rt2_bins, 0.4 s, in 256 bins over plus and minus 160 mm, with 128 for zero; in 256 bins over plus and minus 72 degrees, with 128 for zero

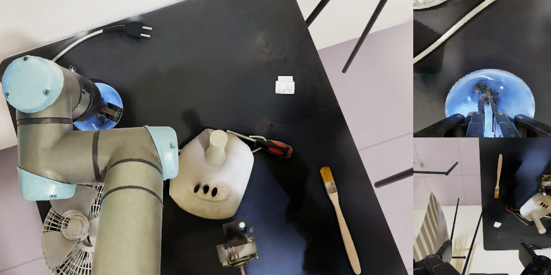R 379 -288 430, 48 -1 -88, -1 100 -1, 88. L 752 171 33, 16 -13 -98, 61 79 0, 10. Camera 436 41 968, 21 -6 -98, -26 -97 0

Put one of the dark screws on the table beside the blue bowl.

0 128 128 128 128 128 128 0 128 128 124 128 128 128 228
